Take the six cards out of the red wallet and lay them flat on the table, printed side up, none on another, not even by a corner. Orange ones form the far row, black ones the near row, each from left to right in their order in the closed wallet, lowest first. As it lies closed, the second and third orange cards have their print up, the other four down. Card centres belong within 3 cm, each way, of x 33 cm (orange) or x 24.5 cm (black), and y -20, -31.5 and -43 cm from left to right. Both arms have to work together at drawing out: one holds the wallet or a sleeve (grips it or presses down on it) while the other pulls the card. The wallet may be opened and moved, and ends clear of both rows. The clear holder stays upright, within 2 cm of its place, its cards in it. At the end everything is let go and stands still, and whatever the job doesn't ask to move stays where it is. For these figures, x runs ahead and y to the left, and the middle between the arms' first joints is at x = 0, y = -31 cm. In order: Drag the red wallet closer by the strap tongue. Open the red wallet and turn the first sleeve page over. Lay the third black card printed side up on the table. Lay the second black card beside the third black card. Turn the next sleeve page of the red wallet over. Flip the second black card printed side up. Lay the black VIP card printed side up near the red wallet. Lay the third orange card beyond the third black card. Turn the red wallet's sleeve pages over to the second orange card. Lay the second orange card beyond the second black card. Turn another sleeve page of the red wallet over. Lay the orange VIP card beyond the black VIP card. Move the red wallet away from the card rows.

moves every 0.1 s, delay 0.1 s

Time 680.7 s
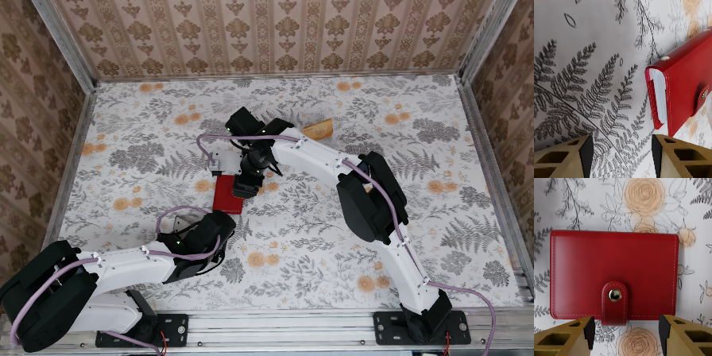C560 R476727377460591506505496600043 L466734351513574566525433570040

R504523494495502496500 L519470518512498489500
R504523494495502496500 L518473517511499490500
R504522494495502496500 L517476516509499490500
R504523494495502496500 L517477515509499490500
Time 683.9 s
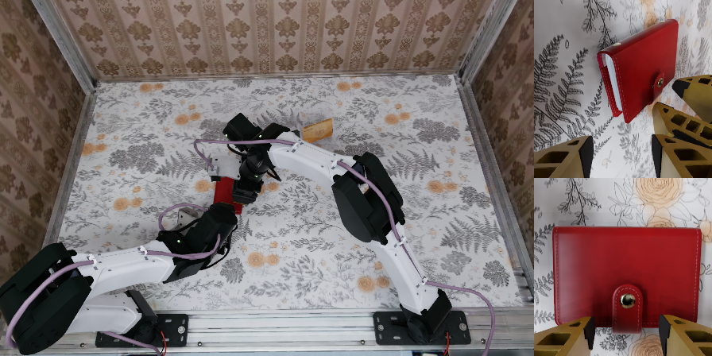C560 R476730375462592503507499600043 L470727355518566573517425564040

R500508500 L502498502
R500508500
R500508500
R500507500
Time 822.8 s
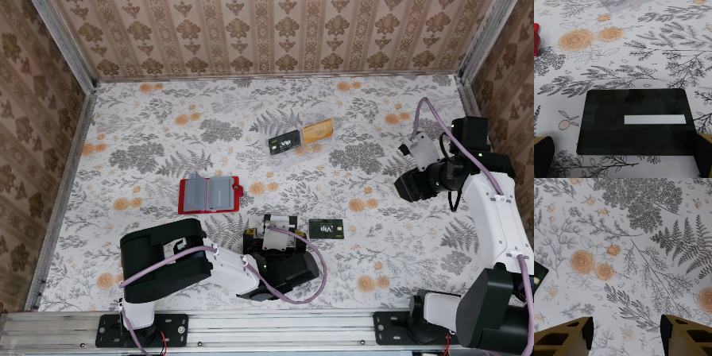C560 R574703363474587542587502549045 L499736349505549587600502493094

L501491504503499497500
L502494503502499498500
L502494503502499497500
L502493504503499497500
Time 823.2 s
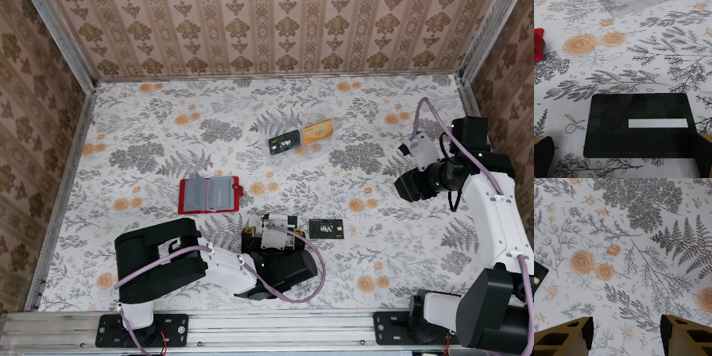C560 R574703363474587542587502549045 L498735349505549587600502493094

L503493504503499497500
L503493504503499497500
L503493504503499496500
L503493504503498496500
L503493504503498496500
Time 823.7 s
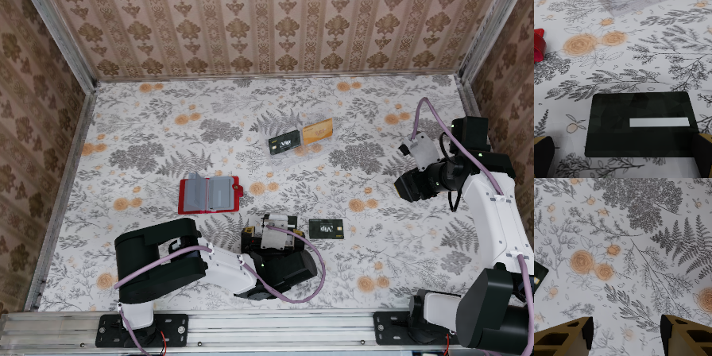C560 R574703363474587542587502549045 L498735349505549587600504493094

L504492504503498495500
L504492504503498495500
L507492502503500495500
L511492500503501495500
L512492499502502495500
L513492499502502495500
L512493500502502494500
L512494500503501494500
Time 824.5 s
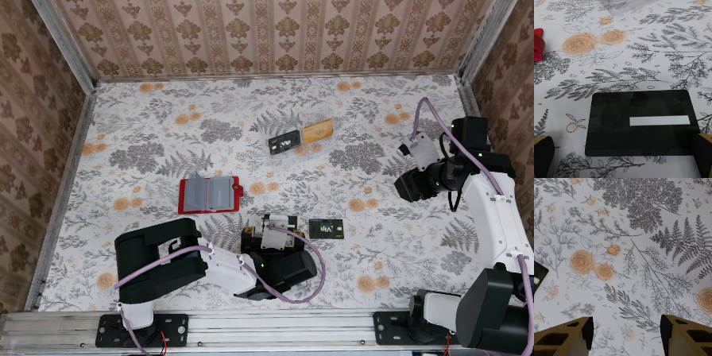C560 R574703363474587542587502549045 L498735349505550587600505492094

L512496500503501494500
L511498500503501494500
L511500500503501494500
L510503500503500494500
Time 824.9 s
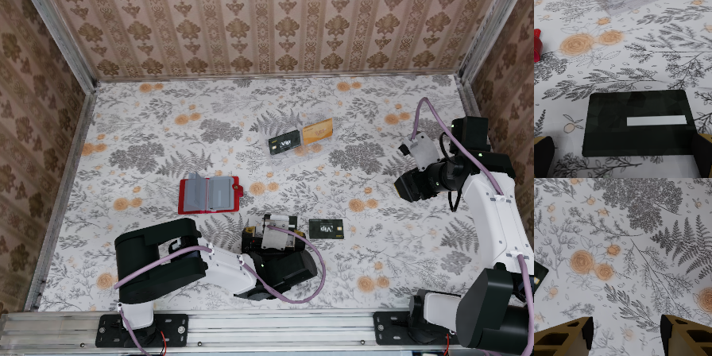C560 R574703363474587542587502549045 L499735349506550587600504491094

L510505500503500495500
L509507500502500495500
L508508500502500496500
L508507500502500495500
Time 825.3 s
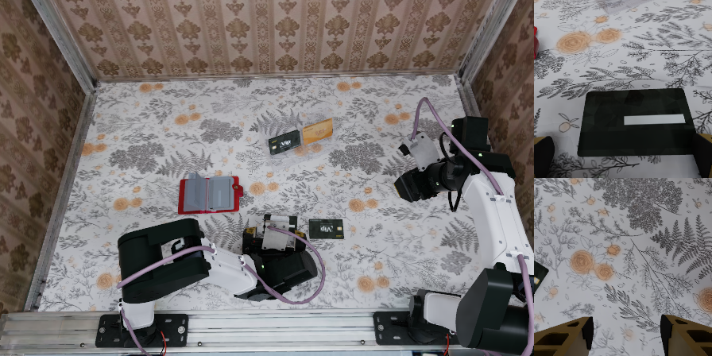C560 R574703363474587542587502549045 L499736349506549587600503491094

L508506500502500496500
L507506500502500496500
L506506499502500497500
L506505499502500497500
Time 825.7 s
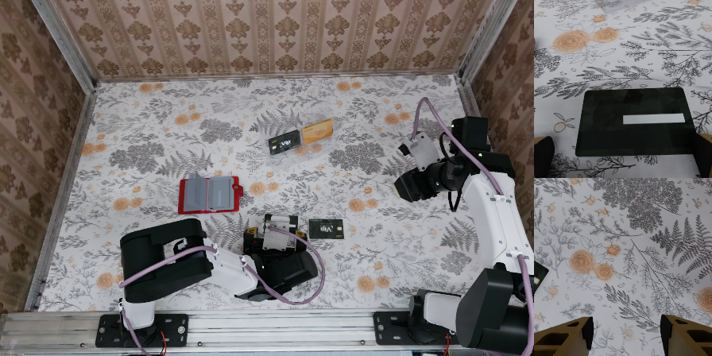C560 R575703363474587542587502549045 L500736349507549587600502491094

L505505499502500497500
L505505499502500497500
L505505499502500498500
L505505499
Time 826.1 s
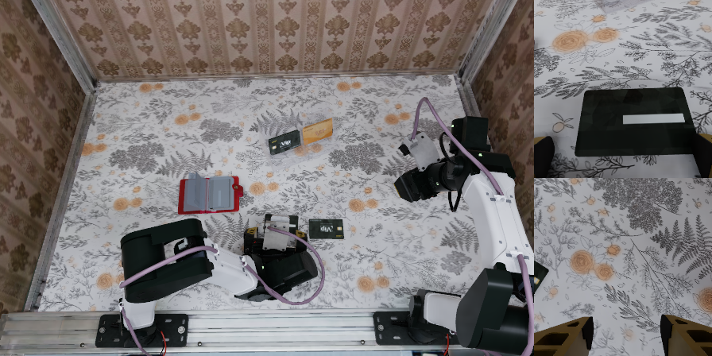C560 R575703363474587542587502549045 L500737349507549587600501491094

L505505499
L505505499
L505505499
L504505499
L502504499
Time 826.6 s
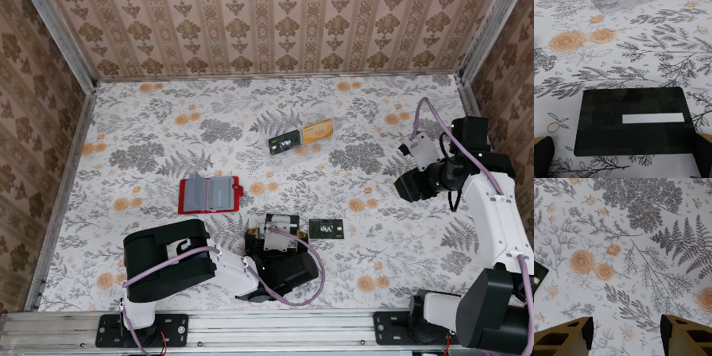C560 R575703363474587542587502549045 L501737349508547588600500491094

L501504499
L500503499
L500503499
L500504499
L500504499
L500504499
L499504499
L499503499
L499503499
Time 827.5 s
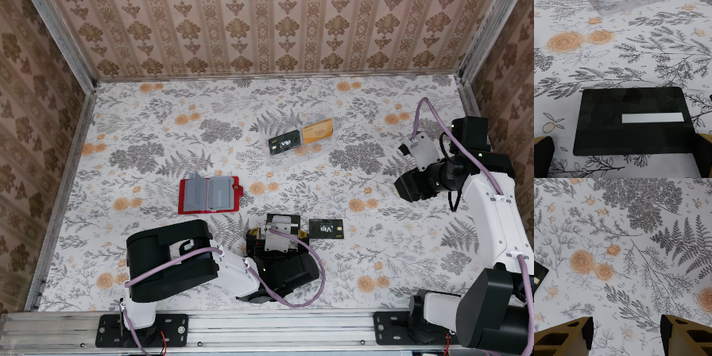C560 R575703363474587542587502549045 L502737349508546588600499491094

L499504499
L499496499
L499489499
L499483499
L500476499
L501476500
L504478501
L510480502500500496500
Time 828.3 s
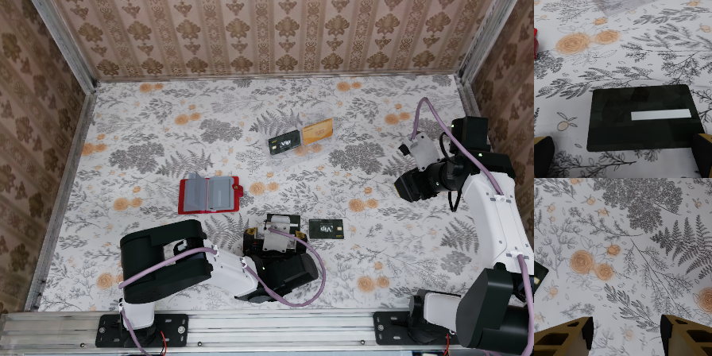C560 R575703363474587542587502549045 L500736349506548588600504491094

L514482503501500495500
L516483503501500494500
L514487502501500495500
L510493502501500496500
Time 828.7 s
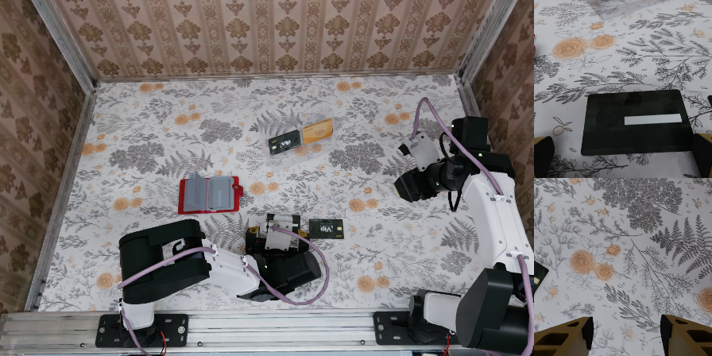C560 R575703363474587542587502549045 L501734349507548588600503491094

L508497502500500496500
L507500502500499496500
L507500502501499496500
L508497503501499495500
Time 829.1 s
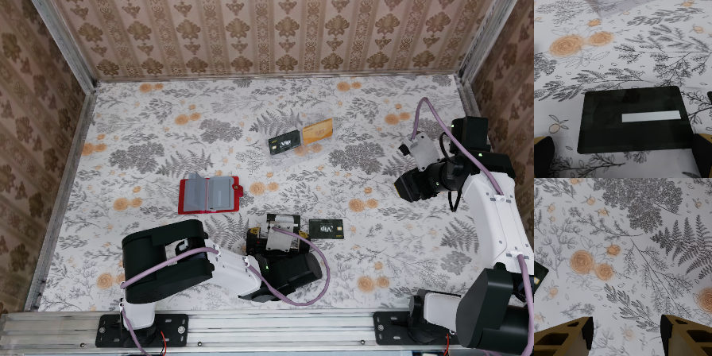C560 R575703363474587542587502549045 L501736349506548587599504490094

L509493503501499494500
L508493503501500495500
L508493503501500495500
L508493502501499495500
L508493502501499495500
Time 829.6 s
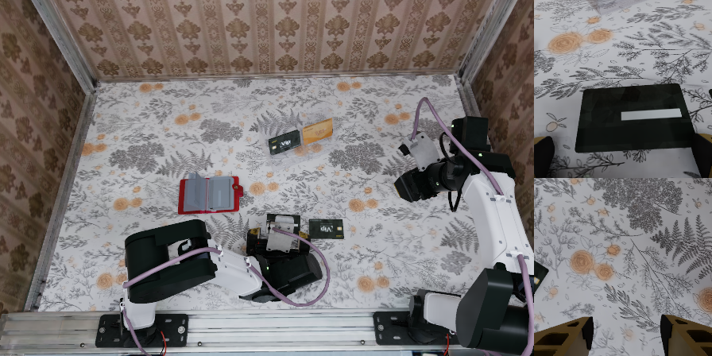C560 R575703363474587542587502549045 L502736349506548587599504490094

L508493503501499495500
L508493502501500495500
L508493503501500495500
L508493502501499495500
L508493502501499495500
L507493502501499495500
L507493503501499495500
L507493502501500495500
L507493502501500495500
L507489502501499495500
L507485503501499495500
L510485504501499495500
L512485505501498495500
L513486505501498495500
L512490505501498496500
L508495504501498497500
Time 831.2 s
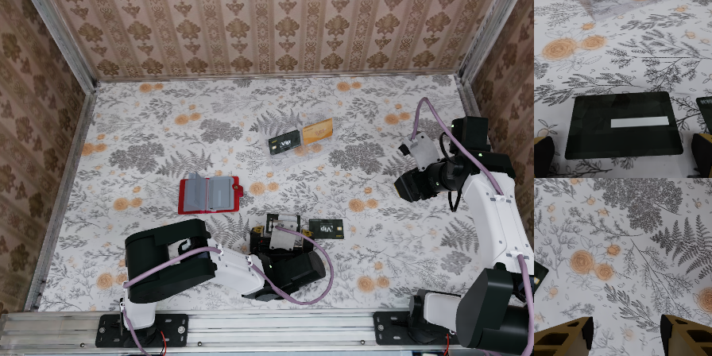C560 R575703363474587542587502549045 L504735349507548588600502490094

L505499504500498498500
L504497503501498497500
L505494503501498496500
L505492504501498496500
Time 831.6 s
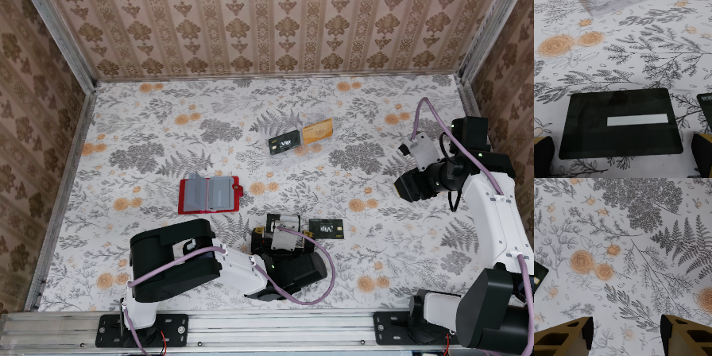C560 R575703363474587542587502549045 L504736349507548587599504490094

L505492504501498495500
L505492504501498495500
L505492504501498495500
L506491504501498495500
L505492504501498495500
L505492504501498496500
L505492503501498496500
L505492503501498496500
L504493503501498496500
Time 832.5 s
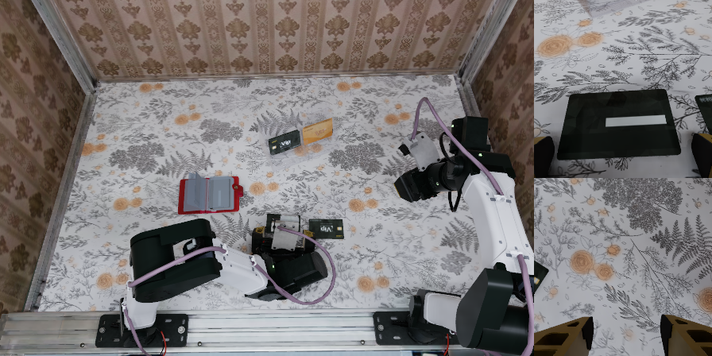C560 R575703363474587542587502549045 L505736349507548587600503491094

L503493503501498497500
L503493503501498497500
L503494503501498497500
L503493503501498497500
L503494503501498498500
L503494503501498498500
L503494503
L502494503
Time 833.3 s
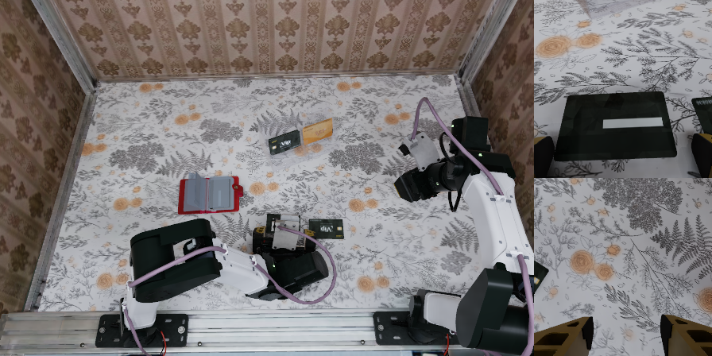C560 R575703363474587542587502549045 L505736350507548587600501491094

L501494503
L501495502
L499496502
L499497502
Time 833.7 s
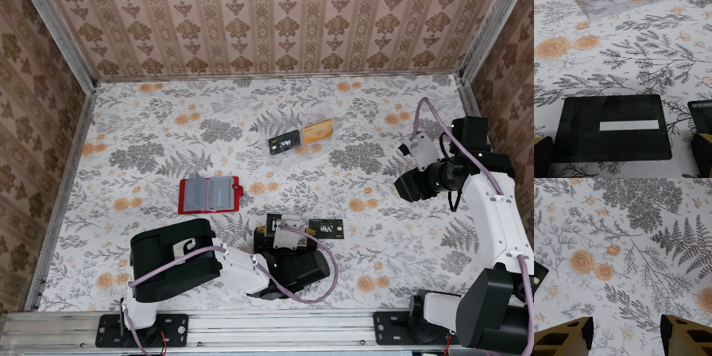C560 R575703363474587542587502549045 L506735350507548587600501492094

L499497502
L499496502
L499496502
L499497502
L500496502
L499496502
L499496502
L500496502
L498497502
L497498502
L495499502
L494499502
L493500502
L492500502501498499500
L492500502
L494500502
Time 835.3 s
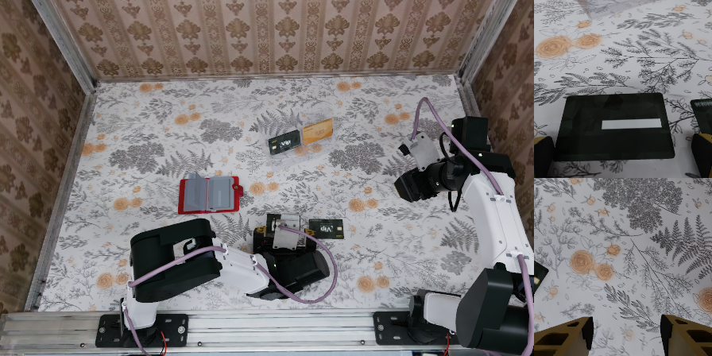C560 R575703363474587542587502549045 L506735350507548587600501492094

L494500501
L494500501
L494499501
L494499502
L494499502
L494499501
L494499501
L494499501
L493499502
L493500502
L495498502
L497497502
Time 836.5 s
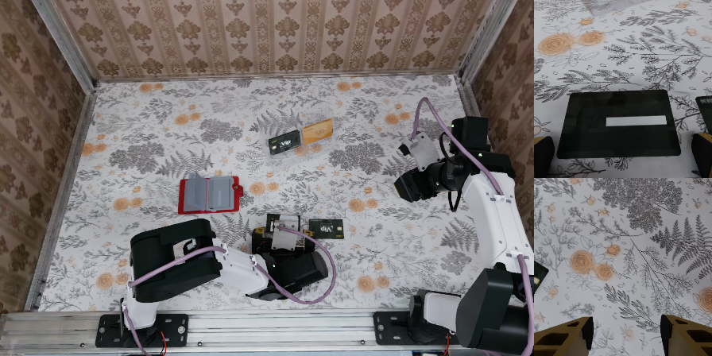C560 R575703363474587542587502549045 L505736349506548587600501492094

L498497502
L498497502
L498497502
L498497502
L498497502
L498497502
L498496502
L499496502
L499496502
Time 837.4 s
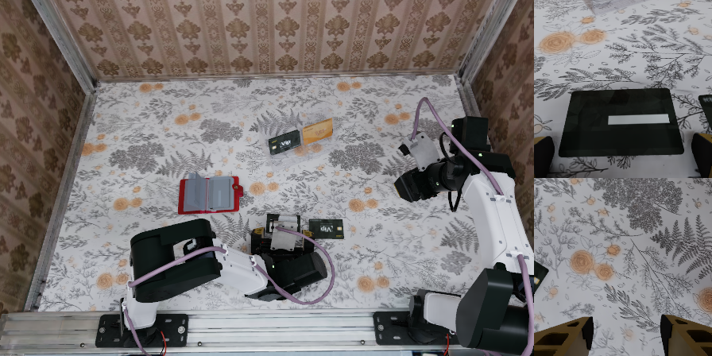C560 R575703363474587542587502549045 L504737349506548587600501492094

L499495502
L499497502
L499499502
L499500502
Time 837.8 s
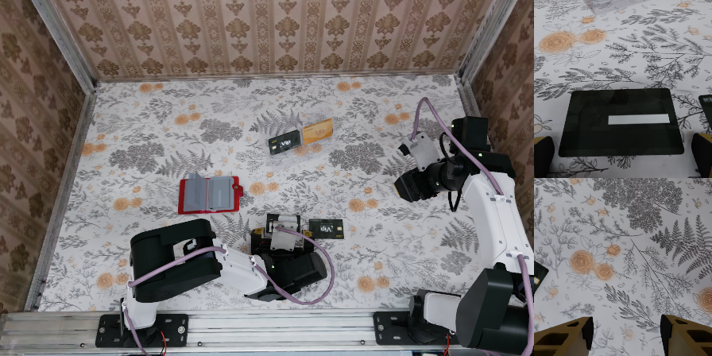C560 R575703363474587542587502549045 L504737349506548587600501492094

L498502502
L498503501
L497505501
L498504501
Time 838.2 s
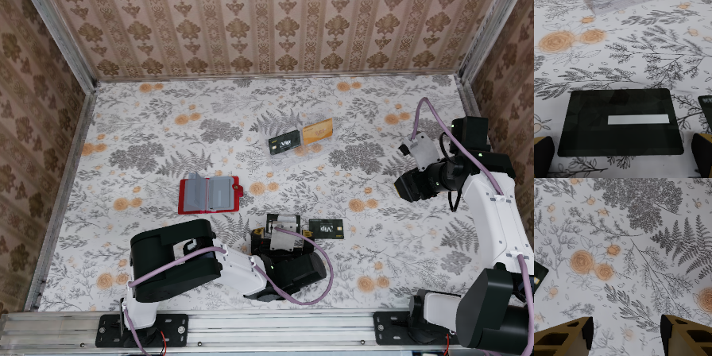C560 R575703363474587542587502549045 L504737349507548588600499492094

L498505501
L498504501
L498504501
L498504501
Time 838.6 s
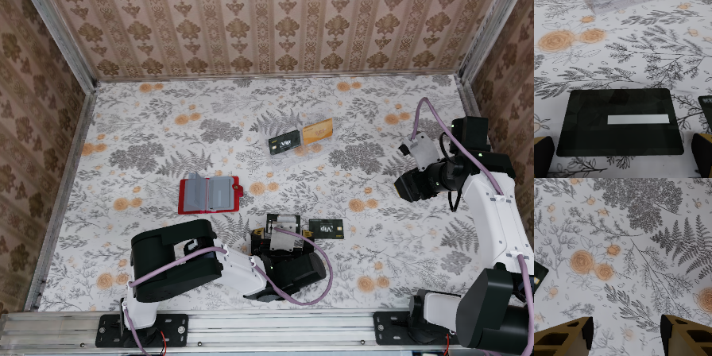C560 R575703363474587542587502549045 L504737349507548588600498493094

L498504501
L498504501
L497504501
L498504501
L498503501
L498503501
L498503501
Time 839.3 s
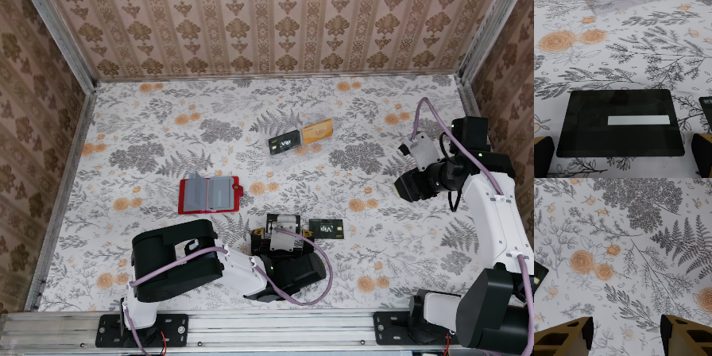C560 R575703363474587542587502549045 L504737350507547588600499493094

L498503500
L498503500
L498503500
L498503501500500501495
L498503501500500501495
L498503500500500501495
L499503500500500502495
L499503500499500502495
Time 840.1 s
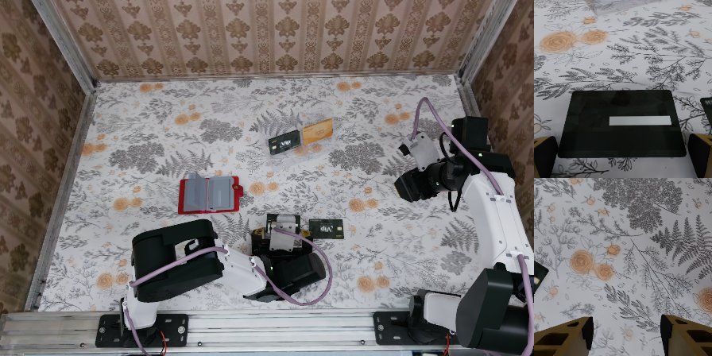C560 R575703363474587542587502549045 L504737350507547588600498493088

L499503500499500501495
L499503500499500501495
L499503500499500501495
L499504500
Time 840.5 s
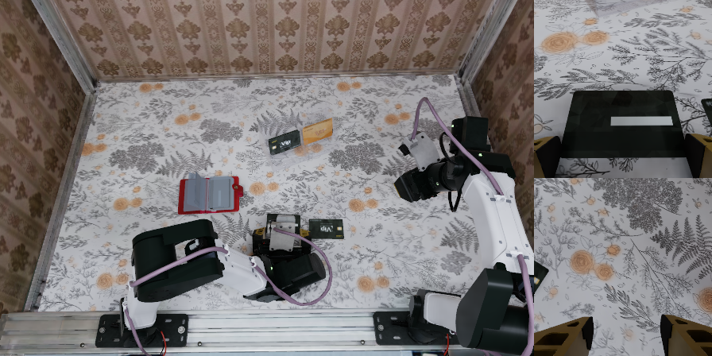C560 R575703363474587542587502549045 L504737350506546588600498494082

L500504500
L500504499
L500504499
L499504500
L500504500
L500504499
L500504500
L500504500
L500504500
L500504499
L500504500
L500504500
L500503499
L500503500
L500503500
L500503500
L496503500
L493503499
L490504499
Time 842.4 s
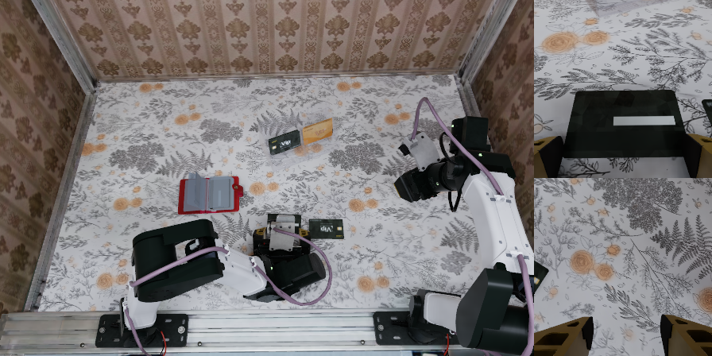C560 R575703363474587542587502549045 L504737350506546589600498494080

L488504499499501502500
L489504499498502503500
L490504498497502503500
L490504497496502503500
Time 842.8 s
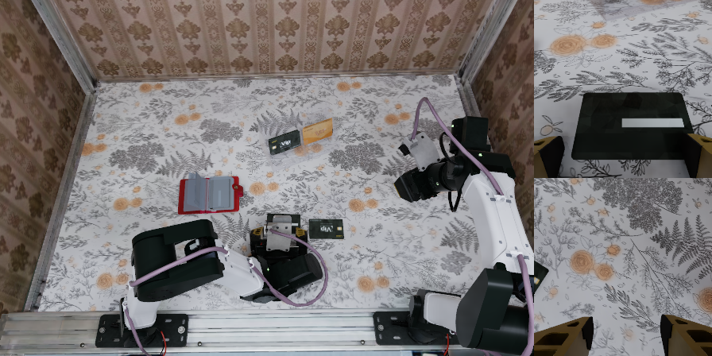C560 R575703363474587542587502549045 L502737350505544590600498495080

L492503497496502502500
L494503497495503501500
L496502496495503499500
L497502496495503498500
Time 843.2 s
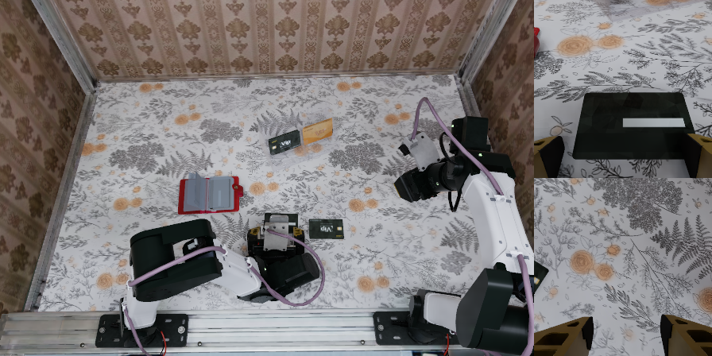C560 R575703363474587542587502549045 L500737351505543590600498496080

L498501496495503496500
L500501496495503495500
L500501496495503496500
L502501496495503497500
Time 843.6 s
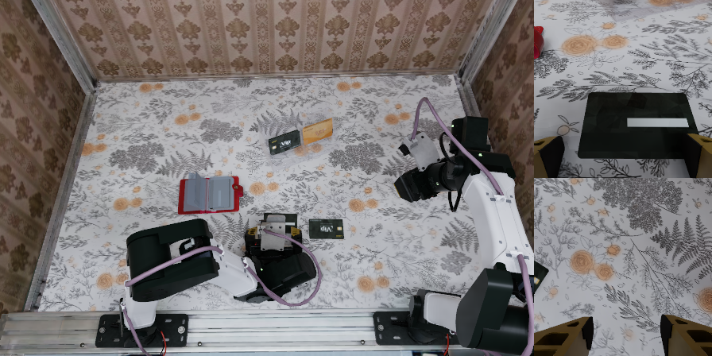C560 R575703363474587542587502549045 L499737351505543590600496496080

L502501496495503497500
L502501496495503497500
L502501496495503497500
L502502496495503497500
L503501496495503497500
L503502497496503498500
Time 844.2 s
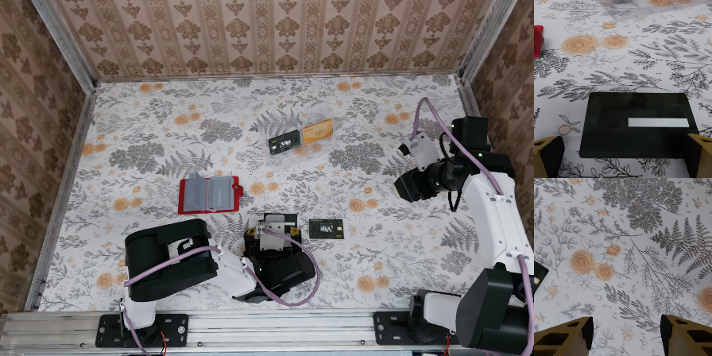C560 R575703363474587542587502549045 L499736350506544590600495496080

L503502497496503498500
L503502497496503498500
L503502497496503498500
L503502497496503498500
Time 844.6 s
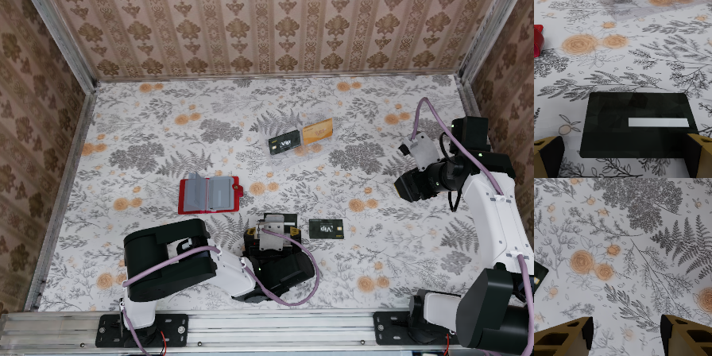C560 R575703363474587542587502549045 L499736350506544590600494496080

L503502497496503498500
L503502497497503499500
L503502497497502499500
L503502497497502500500
